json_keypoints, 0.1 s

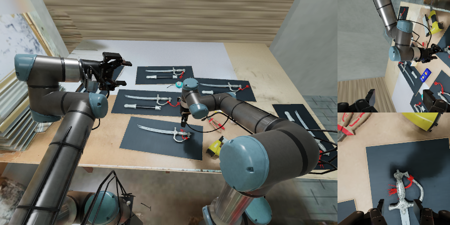R 474 -52 130, 0 0 -100, -97 25 0, 54. L 405 212 546, 46 -79 -41, -21 36 -91, 82. Camera -114 61 956, 63 -2 -78, 0 -100 2
{"right": {"points": [474.4, -52.4, 249.6, 510.1, -61.5, 129.5, 438.5, -42.8, 129.6]}, "left": {"points": [350.2, 306.5, 595.4, 394.9, 230.3, 499.6, 416.0, 194.1, 592.1]}}

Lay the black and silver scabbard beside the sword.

{"right": {"points": [473.3, -120.1, 293.1, 511.1, -133.2, 173.0, 435.3, -106.3, 173.1]}, "left": {"points": [350.4, 306.6, 595.5, 394.8, 230.6, 499.2, 416.1, 193.9, 592.3]}}
